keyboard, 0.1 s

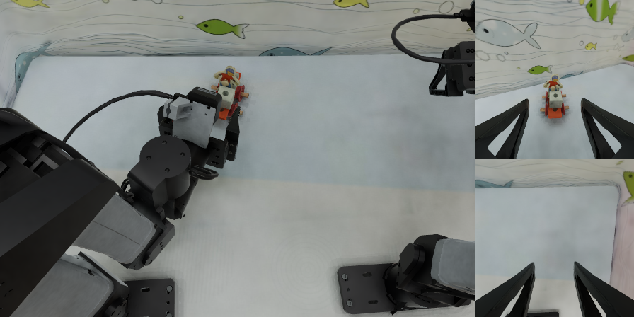R 353 428 314, -1 96 29, 100 0 4, 58. L -28 470 296, 32 16 93, 95 1 -32, 78. Camera 574, 3 92 40, 100 -3 0

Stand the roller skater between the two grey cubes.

esc
